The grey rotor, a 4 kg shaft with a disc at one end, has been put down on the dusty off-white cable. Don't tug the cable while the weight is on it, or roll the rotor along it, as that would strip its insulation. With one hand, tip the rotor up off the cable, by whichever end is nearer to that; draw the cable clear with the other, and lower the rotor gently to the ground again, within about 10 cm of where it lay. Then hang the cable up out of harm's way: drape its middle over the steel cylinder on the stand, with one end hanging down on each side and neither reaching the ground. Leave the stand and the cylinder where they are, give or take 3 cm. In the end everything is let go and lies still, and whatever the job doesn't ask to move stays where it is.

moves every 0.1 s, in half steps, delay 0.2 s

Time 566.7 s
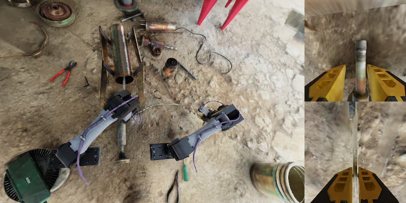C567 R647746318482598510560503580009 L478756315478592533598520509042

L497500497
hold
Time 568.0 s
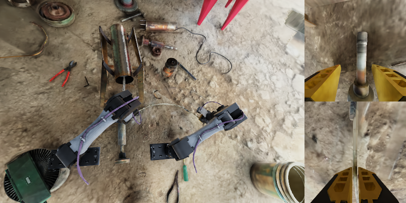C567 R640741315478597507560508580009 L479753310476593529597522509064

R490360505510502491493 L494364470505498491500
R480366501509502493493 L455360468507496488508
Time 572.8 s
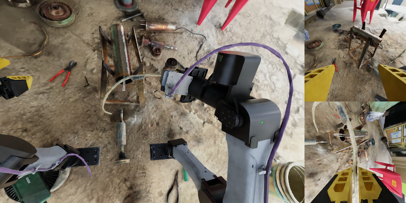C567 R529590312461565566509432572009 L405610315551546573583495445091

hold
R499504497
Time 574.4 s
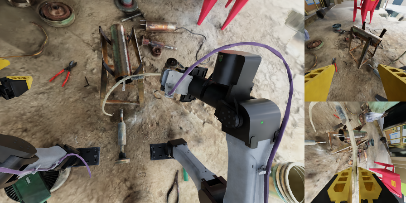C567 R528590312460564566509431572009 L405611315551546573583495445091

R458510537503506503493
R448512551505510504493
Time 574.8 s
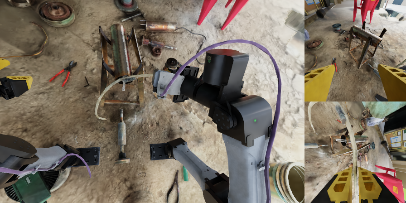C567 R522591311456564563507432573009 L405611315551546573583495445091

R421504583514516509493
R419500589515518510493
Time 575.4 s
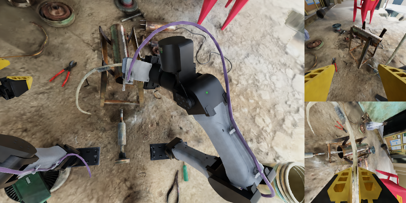C567 R499597324452561563509432573009 L405611315551546573583495445091

R453498630520514514493
R461496635522514515493
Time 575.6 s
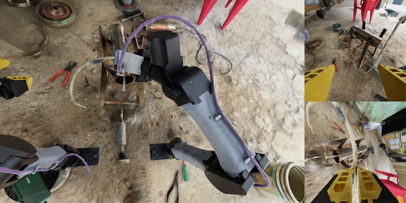C567 R494599332451559565512431571009 L405611315551546573583495445091

R474486640523514517493
R485472646525514518493
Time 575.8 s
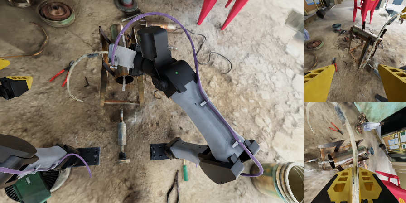C567 R489603340452558566513430571009 L405611315551546573583495445091

R496466646526510521493
R501470642526508521493
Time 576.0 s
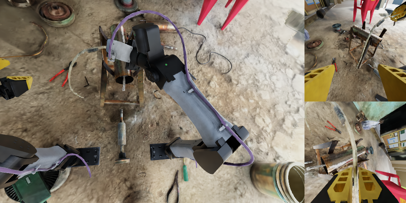C567 R487607349453556568516430569009 L405611315551546573583495445092

R525484630518504520493
R542492619512500520493
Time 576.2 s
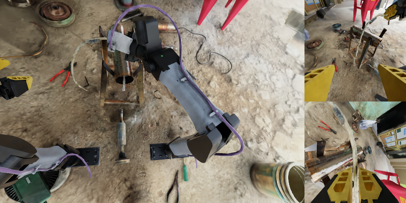C567 R486607357453553570520429567009 L405611315551546573583495445092

R567498599504496519493
R583500581499492519493
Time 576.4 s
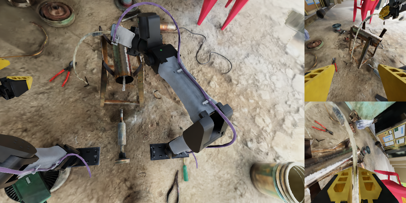C567 R489610368452550572525429566009 L405611315551546573583495445092

R590508562495488518493
R591514552494486515493
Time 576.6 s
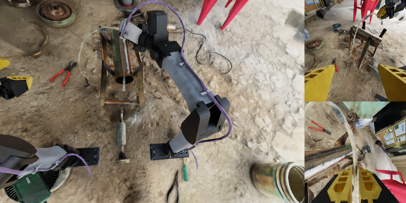C567 R496612375451549572529431567009 L405611315551546573583495445092

R587532542491484514493
R585546537487482512493
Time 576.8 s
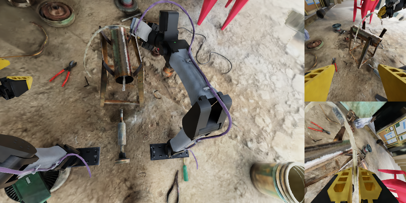C567 R504613380448549570532435569009 L405611315551546573583495445092

R571566527483480511493
R562580522482480513493
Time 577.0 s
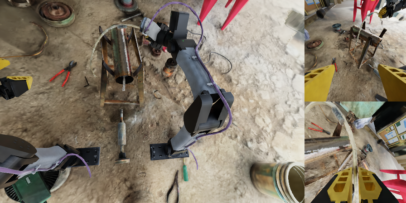C567 R512615384445548569533437571009 L405611315551546573583495445092

R543592512483482511493
R531596508483482511493
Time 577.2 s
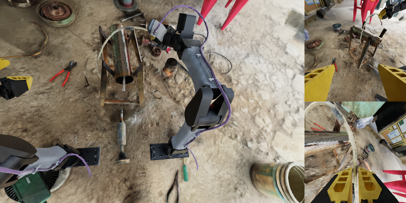C567 R519620386442549565533441574009 L405611315551546573583495445092

R520604503484484509493
R515614499484486509493
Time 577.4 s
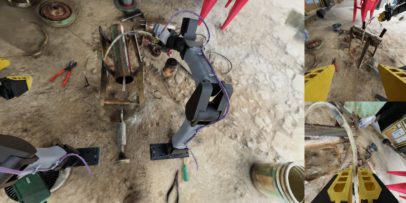C567 R523626388439550561533445577009 L405611315551546573583495445092

R513622499486486510493
R513622499486488510493
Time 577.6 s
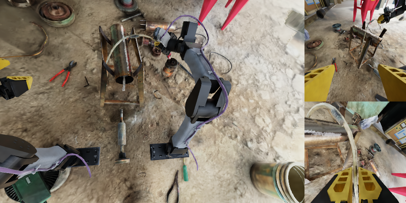C567 R524632388436551557531449580009 L405611315551546573583495445092

R513612501488488510493
R511606500488490508493
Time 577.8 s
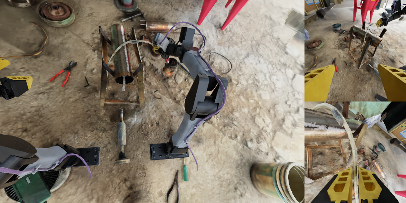C567 R524641388433552553530453583009 L405611315551546573583495445092

R505594498491490507493
R502590494491490507493
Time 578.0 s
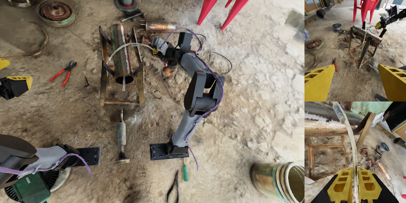C567 R525648388431552550530457585009 L405611315551546573583495445092

R500586494489490506493
R499588491489492506493
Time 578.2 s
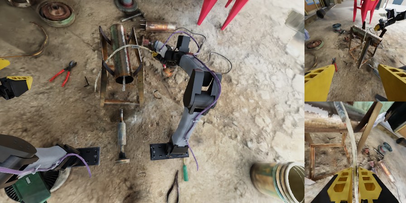C567 R524653388429551548529459586009 L405611315551546573583495445092

R500586489487492506493
R500580489490492505493
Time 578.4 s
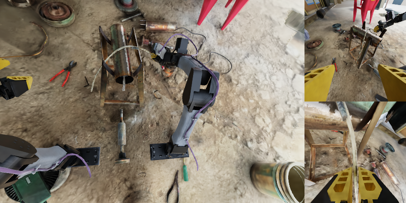C567 R524657388427551546528460588009 L405611315551546573583495445092

R502570488490494503493
R504562489491496501493
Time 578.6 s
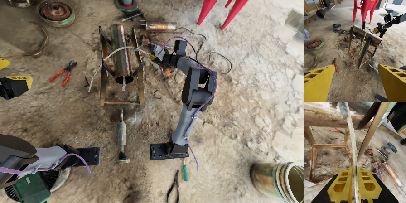C567 R523661388426550544527462588009 L405611315551546573583495445092

R504550489492498499493
R506548490490498498493
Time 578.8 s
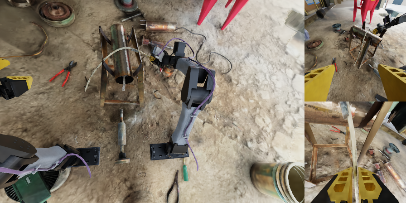C567 R522664388425549543527463589009 L405611315551546573583495445092

R507548488490498498493
R507550488489498500493
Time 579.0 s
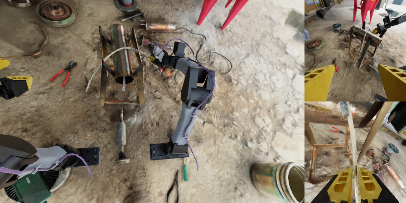C567 R522664389424549543527462589009 L405611315551546573583495445092

R507548488489498500493
R507548488490498498493
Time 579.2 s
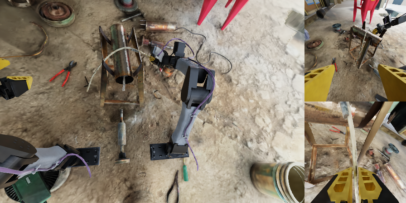C567 R522664389424549543526462589009 L405611315551546573583495445092

R507542488490498498493
R508528490493500497493
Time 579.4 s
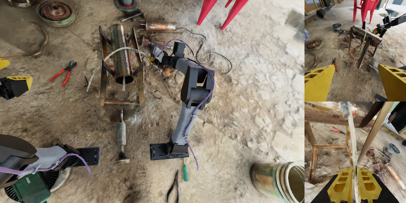C567 R522665388424549542526463589009 L405611315551546573583495445092

R509516493494502498493
R508510495
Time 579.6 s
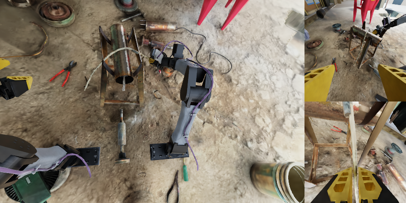C567 R522668388424550541525464590009 L405611315551546573583495445092

R508508495
R506506496
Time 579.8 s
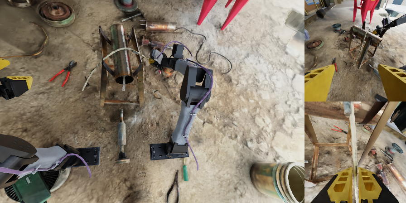C567 R522669388424550541525465590009 L405611315551546573583495445092

R503504497
hold
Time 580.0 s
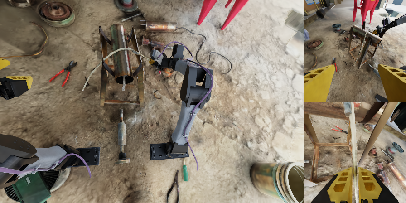C567 R523669387424550540525465590009 L405611315551546573583495445092

hold
hold
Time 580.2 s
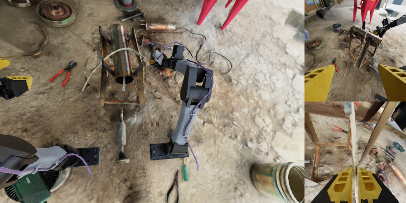C567 R523670387424551540525466591009 L405611315551546573583495445092

hold
hold
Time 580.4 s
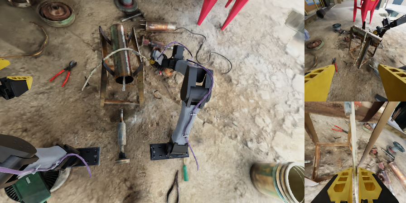C567 R523670387424551540525466591009 L405611315551546573583495445092

R501498503500500500535
R501498503500500500535
R499498502500500500523
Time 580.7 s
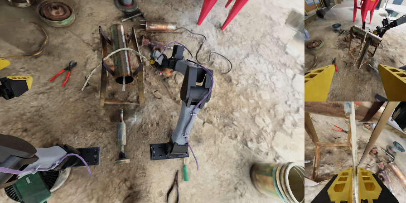C567 R523670387424551540525466591014 L405611315551546573583495445092

R499496504
R499494504
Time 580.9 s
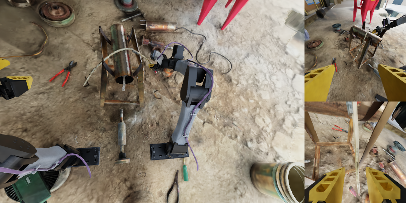C567 R523670387424552540525467591042 L405611315551546573583495445092

R499494504
R507488498504500501500
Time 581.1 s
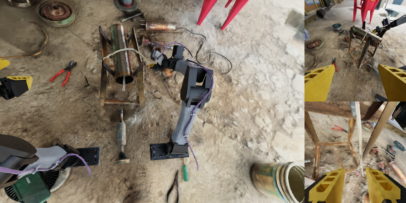C567 R523670386424552540526467591042 L405611315551546573583495445092

R515482495508500501500
R537468482512498502500
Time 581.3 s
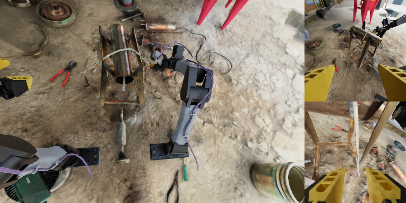C567 R523670386424552540526467591042 L405611315551546573583495445092

R553452469518498503500
R564426460526496506500
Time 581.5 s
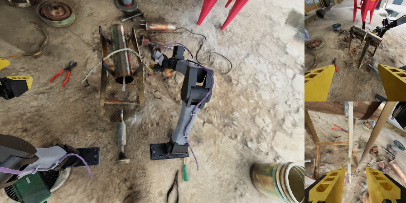C567 R524671386425552540526467591042 L405611315551546573583495445092

R567402455534494507500
R565394448536492507500
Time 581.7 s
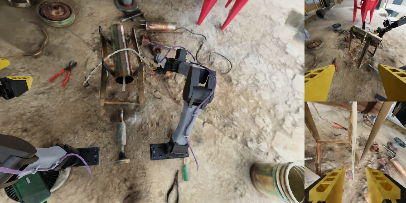C567 R530673383426553541528469591042 L405611315551546573583495445092

R564402434534490507500
R563416424528488506500
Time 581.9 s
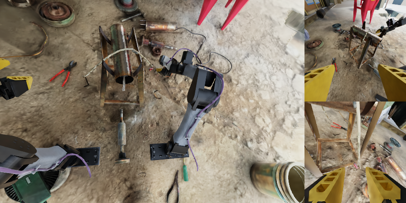C567 R538669379426550545530464588042 L405611315551546573583495445092

R561426414523488507500
R548436420521488508500
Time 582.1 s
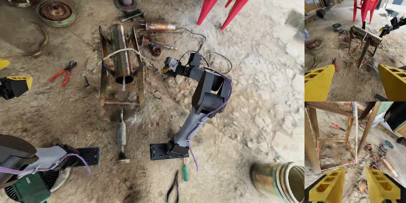C567 R545663375426547549530458586042 L405611315551546573583495445092

R536442424516488508500
R514450441514486508500
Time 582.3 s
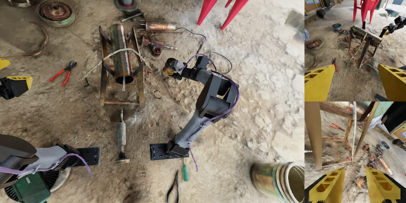C567 R552660370427545551530454584042 L405611315551546573583495445092

R501456453512488507500
R489460468510488508500
